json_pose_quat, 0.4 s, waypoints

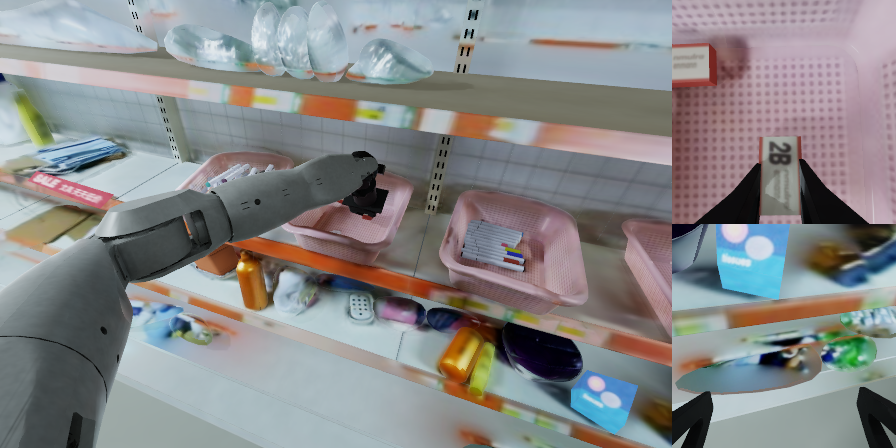R 600 -278 -201, 79 -8 -61, 1 -99 14, 89. L 782 430 31, 49 11 -86, 21 -98 -1, 22. Base. Head 33 36. Camera 112 80 546, 66 45 -59, 57 -82 1
{"right": {"position": [0.600, -0.278, -0.201], "rotation": [0.060, 0.898, 0.036, 0.435], "gripper": 0.089}, "left": {"position": [0.782, 0.430, 0.031], "rotation": [0.030, -0.960, -0.101, -0.259], "gripper": 0.022}, "base": [0.000, 0.000, 0.000], "head": [0.577, 0.628]}

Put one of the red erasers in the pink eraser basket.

{"left": {"position": [0.783, 0.435, 0.032], "rotation": [0.031, -0.959, -0.106, -0.262], "gripper": 0.034}, "head": [0.575, 0.628]}
